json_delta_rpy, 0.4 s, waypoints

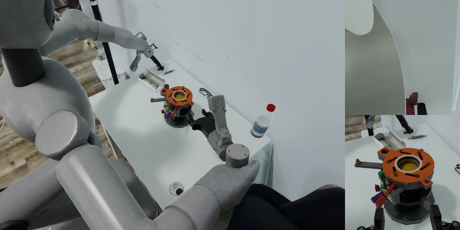R 400 -243 270, 31 90 -31, 94 -33 0, 49. L 643 326 16, 48 -10 -87, 21 98 0, 18. Camera 21 -565 878, 39 49 -78, 78 -63 0

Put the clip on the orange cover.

{"right": {"position": {"x": 0.1, "y": -0.1, "z": 0.2}, "grip": 0.71}, "left": {"position": {"x": -1.6, "y": 0.4, "z": -1.4}, "rotation": {"roll": 0.2, "pitch": 0.2, "yaw": 0.0}, "grip": 0.24}}
